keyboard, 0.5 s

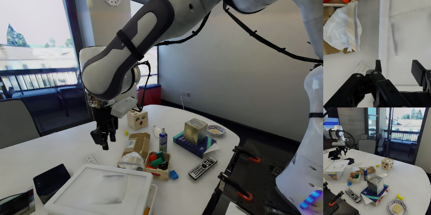R -205 322 419, 1 100 0, -18 0 -98, 50. Camera 590, 0 37 93, 100 0 0

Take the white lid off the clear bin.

> d6 f91 w6
